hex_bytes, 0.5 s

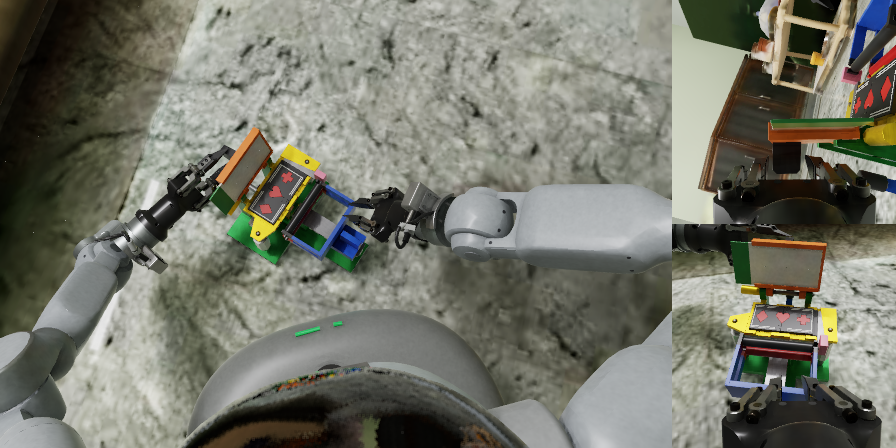R 26 1047 284, -60 75 27, 41 0 91, 22. L -200 1040 382, 72 -6 69, 22 96 -14, 40. Camera 1261, 0 97 24, 100 0 0

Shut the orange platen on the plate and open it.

800800800800800800C4E7FA8048157FD8157FBC43
